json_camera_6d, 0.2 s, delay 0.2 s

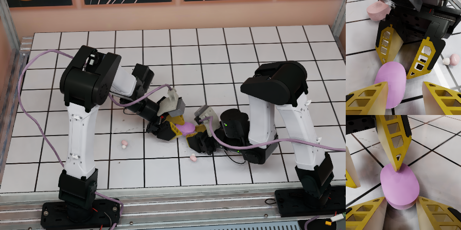R 63 55 1454, -73 -14 67, 61 -58 54, 36. L 19 38 1432, 81 48 34, -17 74 -65, 35. Camera 1124, 0 -67 -74
{"right": {"position": [0.063, 0.055, 1.454], "rotation": [-0.317, -0.800, -0.509, 0.607, -0.584, 0.540], "gripper": 0.036}, "left": {"position": [0.019, 0.038, 1.432], "rotation": [0.564, -0.466, -0.682, -0.168, 0.744, -0.647], "gripper": 0.035}}

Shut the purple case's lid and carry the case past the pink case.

{"right": {"position": [0.063, 0.055, 1.454], "rotation": [-0.317, -0.800, -0.509, 0.607, -0.584, 0.540], "gripper": 0.029}, "left": {"position": [0.001, 0.011, 1.411], "rotation": [0.573, -0.480, -0.665, -0.112, 0.757, -0.643], "gripper": 0.036}}
